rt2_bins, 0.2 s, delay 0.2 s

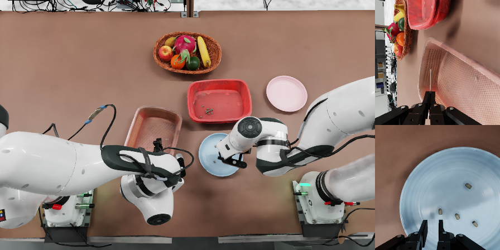R 161 -175 39, 2 -2 -100, 28 96 -1, 21. L 179 139 137, 82 8 -57, -57 -6 -82, 4. Camera -89 23 1049, 35 0 -94, -1 -100 0

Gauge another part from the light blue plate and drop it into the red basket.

0 128 128 128 128 128 128 194 128 128 128 128 128 128 255
